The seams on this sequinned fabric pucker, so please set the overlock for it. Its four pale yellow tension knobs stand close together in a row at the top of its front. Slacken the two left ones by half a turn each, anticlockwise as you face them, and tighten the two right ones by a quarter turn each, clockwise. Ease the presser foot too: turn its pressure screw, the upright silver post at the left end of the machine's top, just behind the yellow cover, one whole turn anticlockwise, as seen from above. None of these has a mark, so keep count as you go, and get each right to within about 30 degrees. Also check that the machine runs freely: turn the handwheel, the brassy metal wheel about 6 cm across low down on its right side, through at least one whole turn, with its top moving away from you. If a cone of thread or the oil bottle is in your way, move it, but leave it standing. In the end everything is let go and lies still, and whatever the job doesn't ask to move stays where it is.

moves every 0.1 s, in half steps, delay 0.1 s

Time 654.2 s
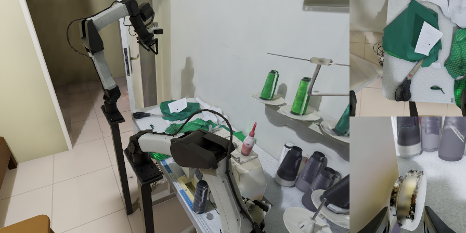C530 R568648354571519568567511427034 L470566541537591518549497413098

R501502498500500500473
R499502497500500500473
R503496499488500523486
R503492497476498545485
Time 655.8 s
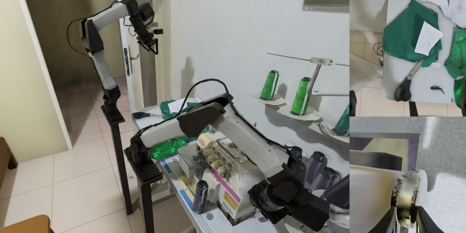C530 R572644355517588544547532418021 L470566541537591518549497413098

R502504494492500504490
R502504494495500502490
R502504494
R502504494
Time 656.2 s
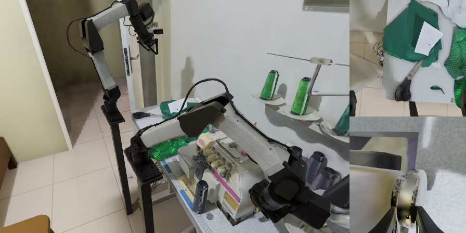C530 R572644356515589542546531417021 L470566541537591518549497413098

R502504494
R501504496
R502504494
R498498493500498494514
R494492492502498488514
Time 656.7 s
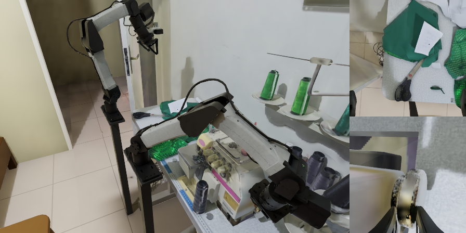C530 R572644356515590542546531417022 L470566541537591518549497413098

R483488483519500458512
R468482482535498432500
R471480473549500396500
R469476472556500377500
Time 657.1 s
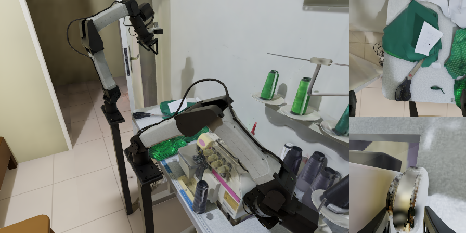C530 R568649354532579552553531421034 L470566541537591518549497413098

R494478487556500369500
R521484507553498368500
R533478526538498399500
R540458525526502426500
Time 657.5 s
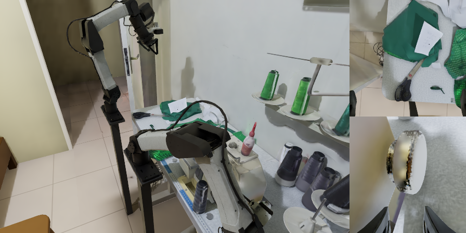C530 R564656351561542567565522427034 L470566541537591518549497413098

R533430509515508452500
R524430504511506470500
R515444501510506482500
R508452496510506489500
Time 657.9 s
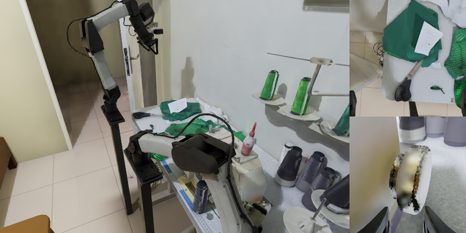C530 R567654354568525569569511428034 L470566541537591518549497413098

R506454496510506491500
R505456498509506493500
R504460495508504494500
R503466497506504496500
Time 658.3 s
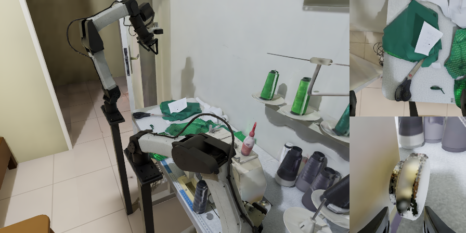C530 R568653354569522569568511428034 L470566541537591518549497413098

R504470495
R502478494
R499490496
hold
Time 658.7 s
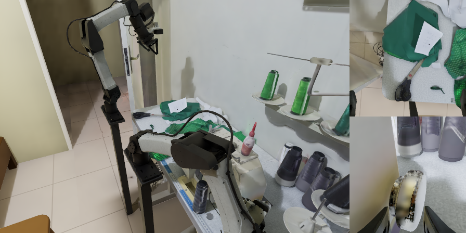C530 R568648354571519568568510427034 L470566541537591518549497413098

R496508501
R497508501
R497508501
R497508501
R497508501
R499506502
R500506500
R500506500
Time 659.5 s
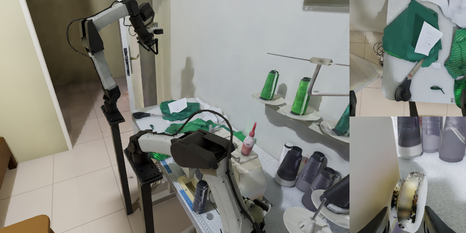C530 R568648354571519568568511427034 L470566541537591518549497413098

R501506498
R500506500498498499473
R500508500498498499473
R502502501488498523486
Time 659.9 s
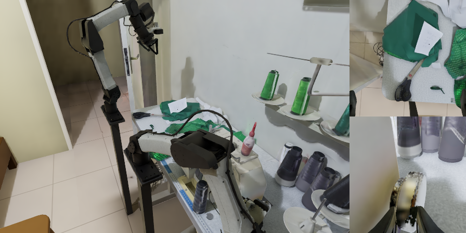C530 R568648354571519568568511427021 L470566541537591518549497413098

R501498503475500546487
R506492502458500585487
R509488503444500612490
R511488504441502621490
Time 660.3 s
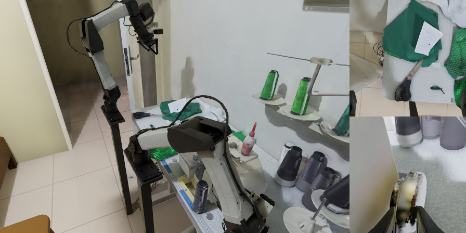C530 R569647354563541565565517426021 L470566541537591518549497413098

R513490505439504619490
R510496501450504595490
R506500500460504573490
R503504499477502541490
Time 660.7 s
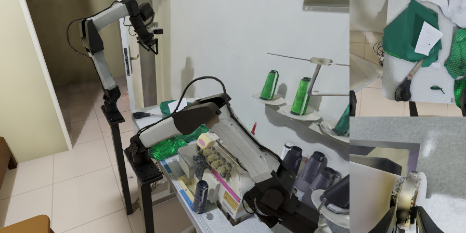C530 R572644356523586546550530419021 L470566541537591518549497413098

R499504497488502521490
R498506495494502511490
R498506495495500507490
R498506495495500507490
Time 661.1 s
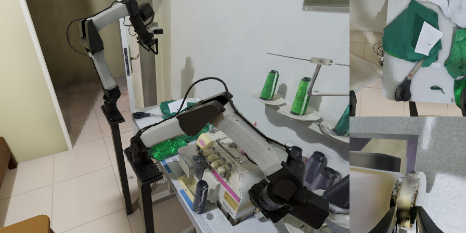C530 R572644356517589542548530417021 L470566541537591518549497413098

R498506495496500505490
R498506495
R498506495
R497506497
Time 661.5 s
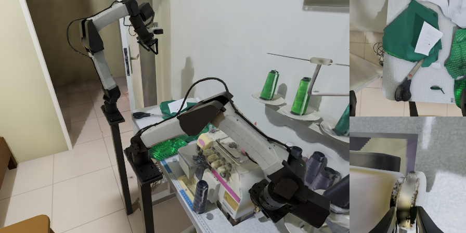C530 R572644356516590541548530417021 L470566541537591518549497413098

R497506497
R499506497
R499504497
R498504499
R498504499
R498504499
R498504499
R498504499
R498504499
R498504499
R495498496503500497514
R494492494505500491514
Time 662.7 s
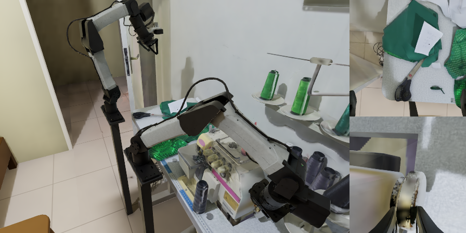C530 R572644356516590541547530417022 L470566541537591518549497413098

R484490490520500460512
R479482486537500430500
R485478482553500391500
R501464485560498364500
